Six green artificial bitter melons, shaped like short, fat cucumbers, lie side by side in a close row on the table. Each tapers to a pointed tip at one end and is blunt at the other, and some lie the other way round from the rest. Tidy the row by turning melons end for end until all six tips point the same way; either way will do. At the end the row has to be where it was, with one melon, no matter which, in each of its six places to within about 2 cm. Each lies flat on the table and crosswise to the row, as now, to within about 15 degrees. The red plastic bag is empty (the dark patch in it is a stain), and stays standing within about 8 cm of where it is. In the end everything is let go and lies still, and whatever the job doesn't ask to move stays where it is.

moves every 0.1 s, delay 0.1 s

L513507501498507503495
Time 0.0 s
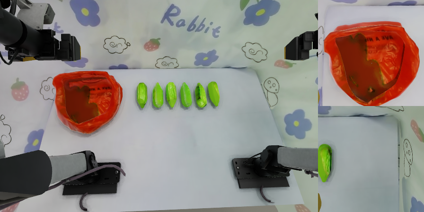C563 R611584339497588548600501505094 L433584333497588547600500506094

L526514503496514506495
L525513502496513506490
L525513504498512507490
L527514505498512508490
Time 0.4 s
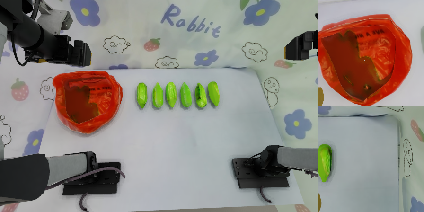C563 R611584339497588548600501505094 L440588333500591542600503494084

L534518504497514508490
L522511503499509506490
L522513505499508505490
L526515506498510505490
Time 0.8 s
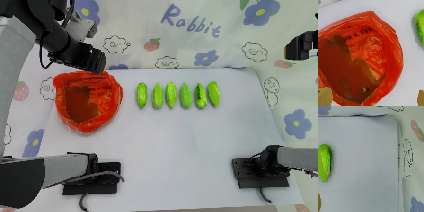C563 R611584339497588548600501505094 L450593334501592539597509478070

L535520506497513506490
L524515505498508505494
L523515505498508505500
L527516506498509505500
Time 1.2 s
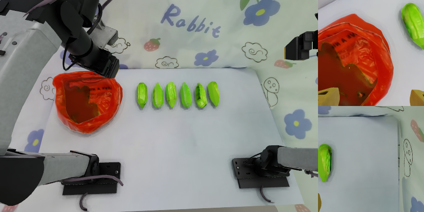C563 R611584339497588548600501505094 L460598335501593536593512465059

L535520507497513505500
L524516505498509504500
L524515505499509504500
L529515505499511504500
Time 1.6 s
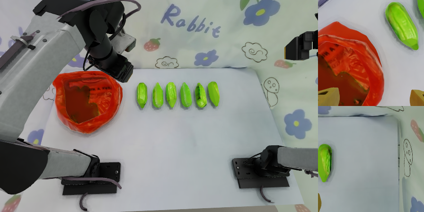C563 R611584339497588548600501505094 L469603336502595532587514453059

L537520506497514505500
L526516504498510504500
L526514506499511504500
L530512507500513503500
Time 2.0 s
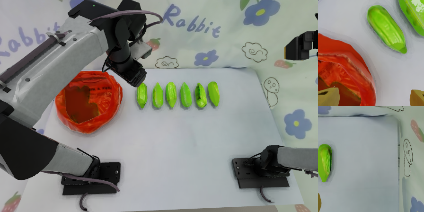C563 R611584339497588548600501505094 L479609336502596528581515443059

L538517507499517504500
L529510507500513503500
L530507508501513502500
L534506510502514501500
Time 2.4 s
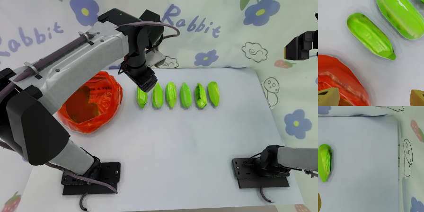C563 R611584339497588548600501505094 L488616336501597523571515432059

L542511511501517501500
L531508508501513501500
L531508508500513500500
L536508508500515500500
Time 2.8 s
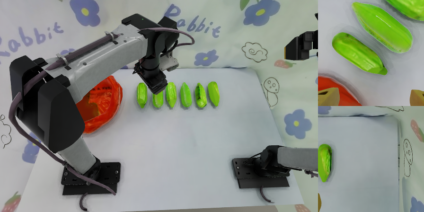C563 R611584339497588548600501505094 L497621338501598521561516423059

L544513509499518500500
L534510506500514500500
L534510506500514499500
L538509507500516498500
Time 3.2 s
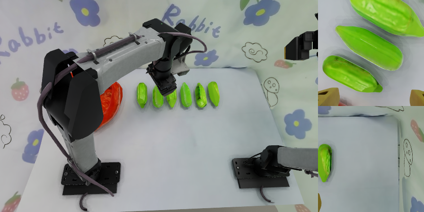C563 R611584339497588548600501505094 L506626339501598518550515415059

L546513507499519498500
L535511504499515498500
L535511503498515498500
L536508505499514498500
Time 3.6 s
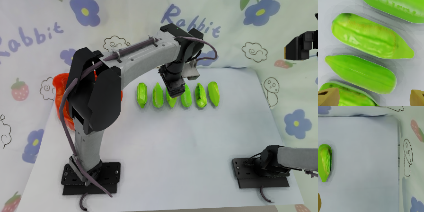C563 R611584339497588548600501505094 L516631341502599515537513408059

L538510504499515498500
L532512500498514499500
L524508499498511499500
L521504500498511499500
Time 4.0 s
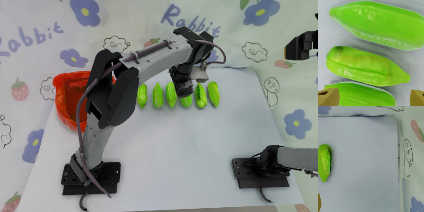C563 R611584339497588548600501505094 L525635342504599513526512404059

L520503500498511498500
L520504500499511498500
L518505499498511498500
L517504498498510499500
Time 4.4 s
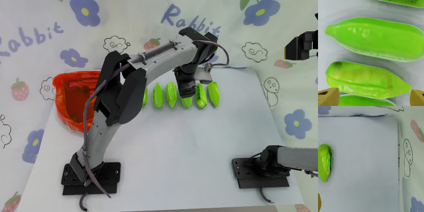C563 R611584339497588548600501505094 L529637343505599511519510402059

L516504498498509498500
L516504498499509498500
L515503498499509498500
L513502498500526500500
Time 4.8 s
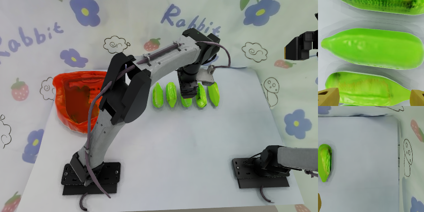C563 R611584339497588548600501505094 L532638344506599510512509401059

L511501497502544502500
L509500497504559503500
L509500497504566503500
L508500498505570504500
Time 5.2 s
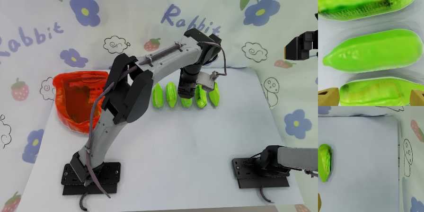C563 R611584339497588548600501505094 L533639344506599508475510404059

L508500498505572504500
L508500498505573504500
L508500498505573504500
L508500498503553502500
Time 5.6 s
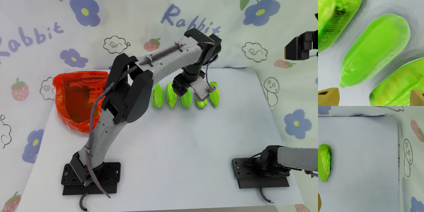C563 R611584339497588548600501505094 L533639344507600507420510440059

L507500497502534501500
L508500497501518499500
L507500497500510499500
L507500497500506499500
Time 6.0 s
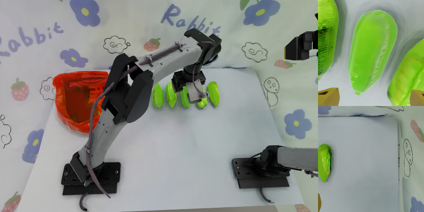C563 R611584339497588548600501505094 L533639344507600506405508470059

L507500497500505498500
L507500498500503498500
L505500499
L503500500
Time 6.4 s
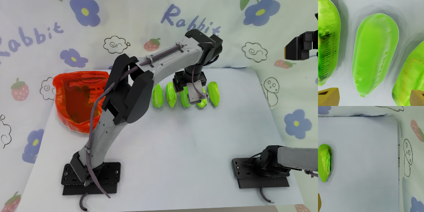C563 R611584339497588548600501505094 L534639343508600506404509474059

L502500500
hold
hold
hold
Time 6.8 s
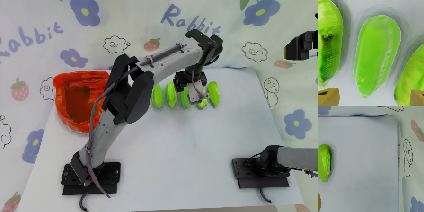C563 R611584339497588548600501505094 L535639343509599505404510475059

hold
L504500507502499498500
L508501514504498496500
L506509512502498498500
L500517507499498501500
L496525503496498504500
